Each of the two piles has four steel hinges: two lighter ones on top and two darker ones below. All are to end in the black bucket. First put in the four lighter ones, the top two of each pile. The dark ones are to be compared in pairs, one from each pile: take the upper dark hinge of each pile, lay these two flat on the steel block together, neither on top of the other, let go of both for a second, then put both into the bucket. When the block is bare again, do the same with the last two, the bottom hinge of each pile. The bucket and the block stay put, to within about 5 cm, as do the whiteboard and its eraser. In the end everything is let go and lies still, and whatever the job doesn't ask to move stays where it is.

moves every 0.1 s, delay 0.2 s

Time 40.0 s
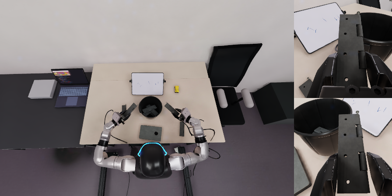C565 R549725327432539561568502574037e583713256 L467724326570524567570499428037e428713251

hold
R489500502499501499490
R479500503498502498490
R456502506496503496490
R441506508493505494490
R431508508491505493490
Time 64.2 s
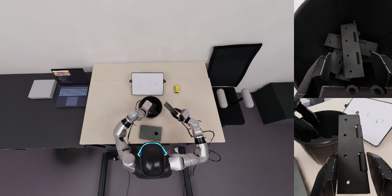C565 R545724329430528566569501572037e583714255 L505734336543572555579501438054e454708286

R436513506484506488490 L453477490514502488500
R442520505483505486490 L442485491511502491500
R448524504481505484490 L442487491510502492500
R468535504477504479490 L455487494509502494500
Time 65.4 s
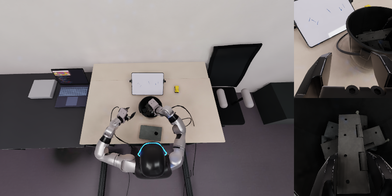C565 R510740336465585539577502564037e552704291 L474723330559541570577499436054e430710258

R498499500501499499520 L498500500
R498499500501499498514
hold
hold
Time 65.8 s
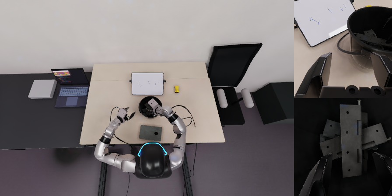C565 R510741336465586538577502564054e552702291 L473723330558541571577499437054e429710258

hold
hold
hold
hold
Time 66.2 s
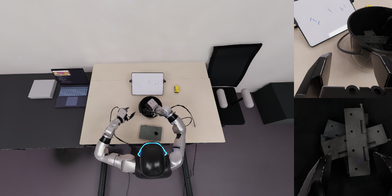C565 R510741336466586539576501565055e551702291 L473723330558540571577499437054e429710258

R500493501504500503500
R499486502508500507500
R497472500516499516500
R496460499523499521500
R507456496525499522500
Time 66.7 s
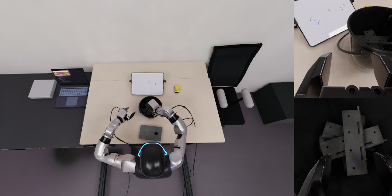C565 R511739336463582544576500565055e555704290 L473723330558541571577499437054e429710258

R516456493524498521500
R537468493518498515500
R549478493514498511500
R557484494512499508500
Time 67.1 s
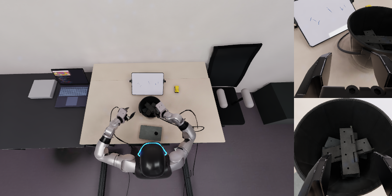C565 R515729335449562560577502564055e568709282 L473723330558541571577499437054e429710258

R557487493511498507500
R544485497510498505500
R532485500509498504500
R517488502506499503500
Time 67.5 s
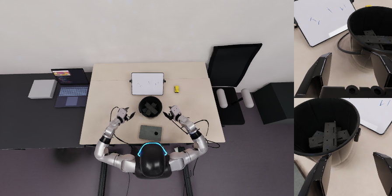C565 R538727331443549566577504564055e582708263 L473723330558541571577499437054e429710258

R510493501504500501500
R504495501
R504498500
R504499500
